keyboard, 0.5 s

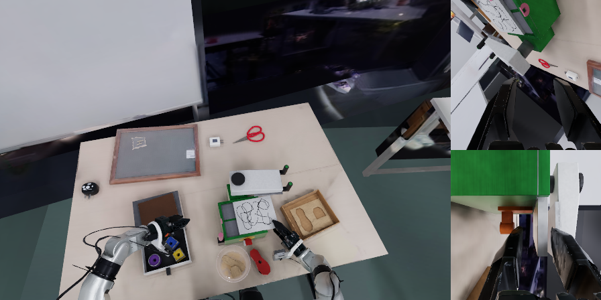R 189 990 251, -65 2 76, -1 -100 1, 29. L -133 882 240, 71 51 48, -69 61 38, 36. Camera 1067, 1 87 50, 100 -1 0

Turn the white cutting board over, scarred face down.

R> a3 f1 w3 L> x1
